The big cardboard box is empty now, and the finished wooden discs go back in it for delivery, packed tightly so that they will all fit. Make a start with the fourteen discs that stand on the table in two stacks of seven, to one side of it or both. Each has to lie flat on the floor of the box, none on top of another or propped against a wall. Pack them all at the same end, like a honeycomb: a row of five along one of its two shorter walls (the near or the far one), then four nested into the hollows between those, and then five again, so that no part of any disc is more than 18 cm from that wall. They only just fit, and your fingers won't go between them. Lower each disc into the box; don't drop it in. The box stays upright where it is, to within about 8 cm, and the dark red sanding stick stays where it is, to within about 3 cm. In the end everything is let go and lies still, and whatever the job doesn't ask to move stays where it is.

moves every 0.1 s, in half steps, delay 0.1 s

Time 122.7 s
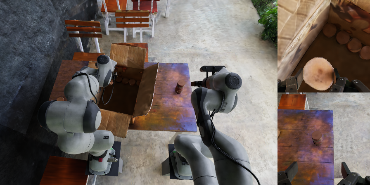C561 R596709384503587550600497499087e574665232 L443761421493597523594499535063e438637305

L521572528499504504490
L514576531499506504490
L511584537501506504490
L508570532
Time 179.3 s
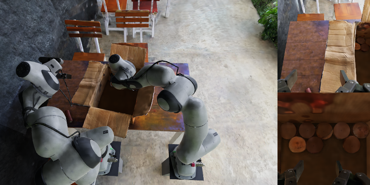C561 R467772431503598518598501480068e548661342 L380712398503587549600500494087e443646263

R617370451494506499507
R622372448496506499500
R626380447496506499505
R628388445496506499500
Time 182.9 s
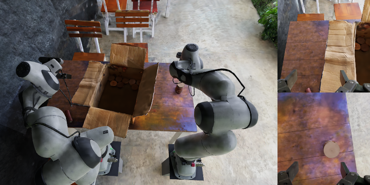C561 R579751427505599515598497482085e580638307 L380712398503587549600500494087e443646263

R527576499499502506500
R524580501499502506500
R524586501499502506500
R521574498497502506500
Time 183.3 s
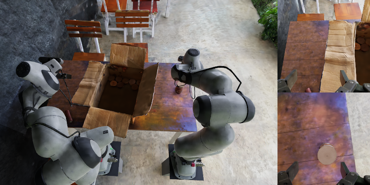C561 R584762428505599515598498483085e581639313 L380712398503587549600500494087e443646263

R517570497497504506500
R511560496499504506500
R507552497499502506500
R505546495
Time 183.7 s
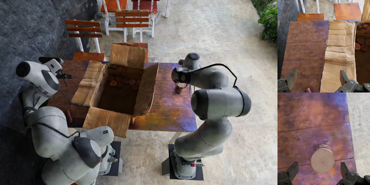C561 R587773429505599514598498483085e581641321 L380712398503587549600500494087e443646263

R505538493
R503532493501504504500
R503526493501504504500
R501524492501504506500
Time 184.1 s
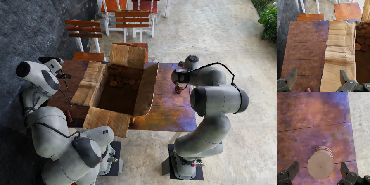C561 R588777430505599514599498483085e581643325 L380712398503587549600500494087e443646263

R502524490499504506500
R504526491499504506500
R502522490
R502516490
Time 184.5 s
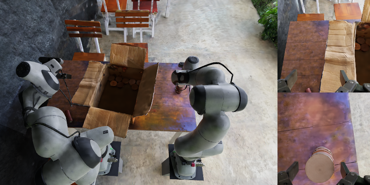C561 R588780430504599514598498483085e581643326 L380712398503587549600500494087e443646263

R500510490
R498506489
R498504491
R498504491
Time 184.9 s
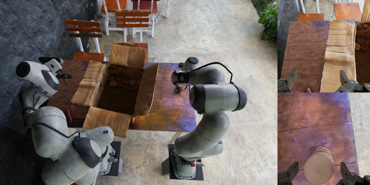C561 R588781430504599514598498483085e581644327 L380712398503587549600500494087e443646263

R500504492
R500504492
R497502493
R495500495
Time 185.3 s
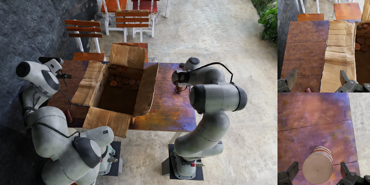C561 R589781429503599513598500481085e581644327 L380712398503587549600500494087e443646263

R494498499
R496496499
hold
hold
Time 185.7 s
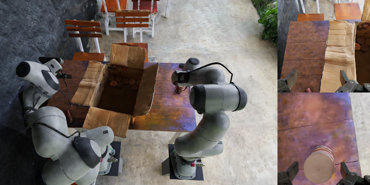C561 R588782428502599513598500481085e581644327 L380712398503587549600500494087e443646263

hold
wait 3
R500498500500500500460
R500498498500500500460
R500500498500500500460
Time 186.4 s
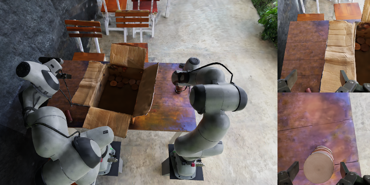C561 R588781429502599514598500481075e581644327 L380712398503587549600500494087e443646263

R500500498500500500473
R500502498500500500480
R500500498500500500480
R500500498500500500480
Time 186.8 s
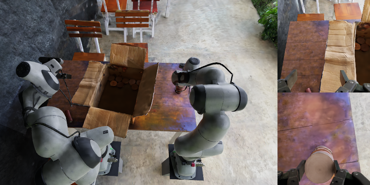C561 R588781429502599514598500481059e581643326 L380712398503587549600500494087e443646263

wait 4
R490456498
R480410496
R463370493
R451344491
R439338490
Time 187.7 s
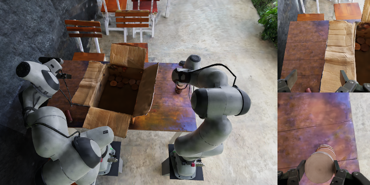C561 R585771428501599515598502483059e581641319 L380712398503587549600500494087e443646263

R434346492
R428358494497504495490
R427366498495504493490
R420374501495504493490
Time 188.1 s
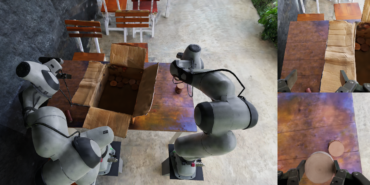C561 R574747426499599515599503484059e580637305 L380712398503587549600500494087e443646263

R418378505497506493490
R407386507497506493490
R399394507497506493490
R402418510497506493490
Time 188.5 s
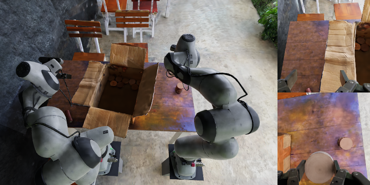C561 R557727424499599514599503484059e579637298 L380712398503587549600500494087e443646263

R408440513497506493490
R415458517497508493490
R444476518497508493490
R441490523496508491490
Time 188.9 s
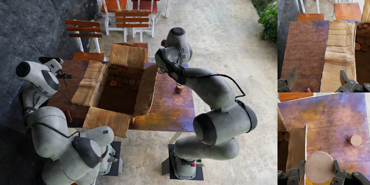C561 R543719423499599515599504484059e577637298 L380712398503587549600500494087e443646263

R432502526496508491490
R418508527495508493490
R434508526497506493490
R434518526497506493490
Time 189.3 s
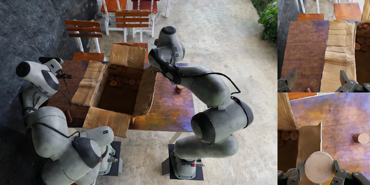C561 R533719423499599514599503484059e575637301 L380712398503587549600500494087e443646263

R434524526498508491490
R424532526500508492490
R436528529499508494490
R433536530501508494490
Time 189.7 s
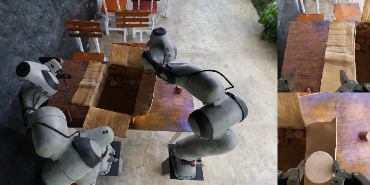C561 R523722423500599513599502484059e573638305 L380712398503587549600500494087e443646263

R433544532503508494490
R427552533503506494490
R439542529503506494490
R439548529503506494490
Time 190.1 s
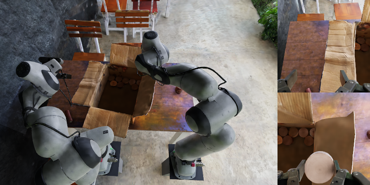C561 R513728423500599512599502483059e571639310 L380712398503587549600500494087e443646263

R437554531503508494490
R429562529503508496490
R441552530503506496490
R441558530503506496490
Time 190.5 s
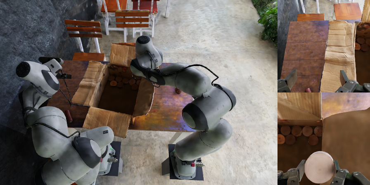C561 R504737422500599512599502483059e568641316 L380712398503587549600500494087e443646263

R441562530503506494490
R436570527505506495490
R444558526503506494490
R445564524503506496490
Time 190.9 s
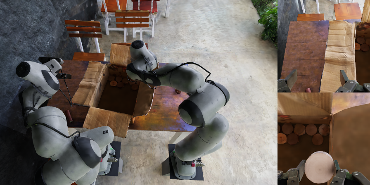C561 R498744423501599512599501483059e565643321 L380712398503587549600500494087e443646263

R444568526503506496490
R440578527505506497490
R450566525505506497490
R448572525505506497490
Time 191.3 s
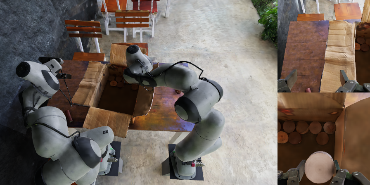C561 R491753422501599512599501483059e562646326 L380712398503587549600500494087e443646263

R448576525505506495490
R447586524505506495490
R453572524503506496490
R457578524503506496490
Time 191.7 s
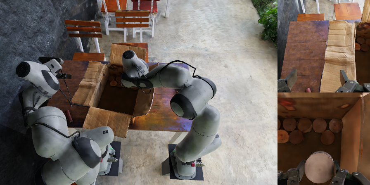C561 R485763422501599512598501483059e558649331 L380712398503587549600500494087e443646263

R458582527505506497490
R458592527505506495490
R465578526505506495490
R467584524505506495490
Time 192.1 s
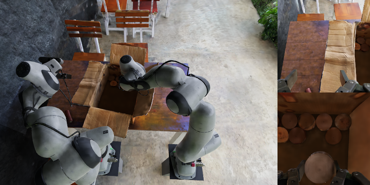C561 R480775421501599511598501482059e554654337 L380712398503587549600500494087e443646263

R468590527505506495490
R470594527505506495490
R473584525505504495490
R477578526507504495490
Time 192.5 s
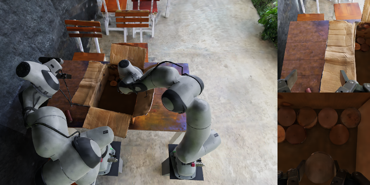C561 R477785421501599511598501482059e551659341 L380712398503587549600500494087e443646263

R483570525507504495490
R487562524507506495490
R490556522507506495490
R490550522507504495490
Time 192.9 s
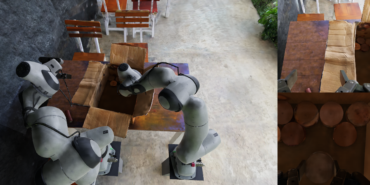C561 R475794422500599511598502482059e548663345 L380712398503587549600500494087e443646263

R490544522507504495490
R490540522507504495490
R490538522505504495490
R490538520505504493490
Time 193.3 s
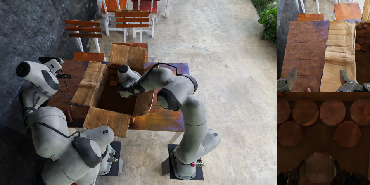C561 R475797422500599511598502482059e547665346 L380712398503587549600500494087e443646263

R490540520507504493490
R492536521507504493490
R492530519507504495490
R494524521507504495490
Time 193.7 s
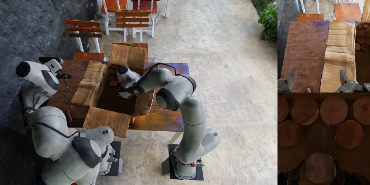C561 R474800422501599511598501482059e546666347 L380712398503587549600500494087e443646263

R494522521507504495490
R494520519507504495490
R494520519505504495490
R493520515505504495490
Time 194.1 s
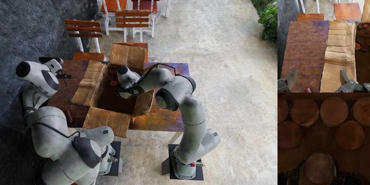C561 R474800423501599512598501481059e545668347 L380712398503587549600500494087e443646263

R494516511
R497508507
hold
R504496501
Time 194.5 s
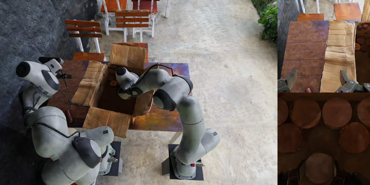C561 R473803424503599514598500480059e543670348 L380712398503587549600500494087e443646263

R506494499
R507494495
R505496495
R505496495
R505496495
R505496495
R505496495
R505496495
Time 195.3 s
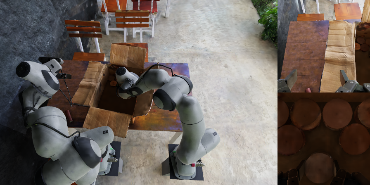C561 R473803425503599514598500480059e543670348 L380712398503587549600500494087e443646263

R503496494
R503496496
R503498494
R503500494
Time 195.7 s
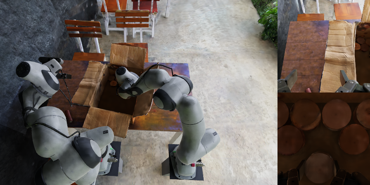C561 R473802425503599514598499480059e543670348 L380712398503587549600500494087e443646263

R503500496
R500500498
hold
hold
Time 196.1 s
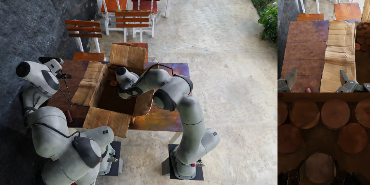C561 R474802424504599514598499480059e543669348 L380712398503587549600500494087e443646263

hold
R498500500500500502516
R498500500500500502516
R498500500500500502516
R498502500500500502509
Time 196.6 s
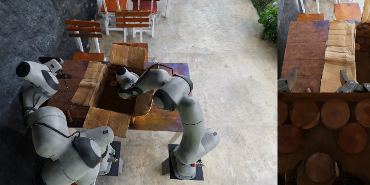C561 R474802424504599514598499480071e543669348 L380712398503587549600500494087e443646263

hold
hold
hold
hold
hold
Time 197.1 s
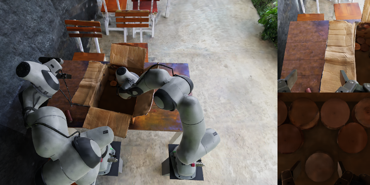C561 R474802424503599514598499480075e544669348 L380712398503587549600500494087e443646263

hold
hold
R499494471
R497488442
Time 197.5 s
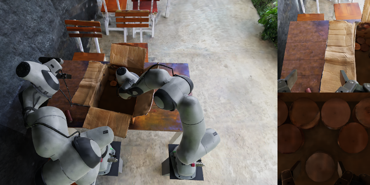C561 R474802424503599514598500480075e544669348 L380712398503587549600500494087e443646263

R498484435
R501476419
R502472413
R503474421
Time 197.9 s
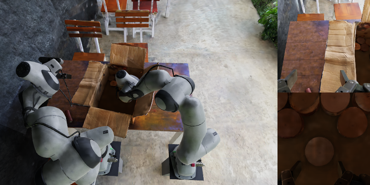C561 R472801415502599513598501481075e544665345 L380712398503587549600500494087e443646263

R499498471
R494520521
R495524540502502498460
R493524539502502498460
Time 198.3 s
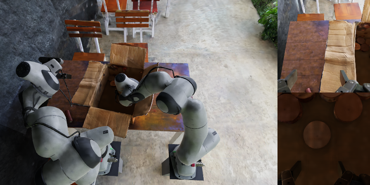C561 R473800408502599513598500480075e545662341 L380712398503587549600500494087e443646263

R488520530502500498460
R488516522502500498475
R488512520502498498491
R488510520
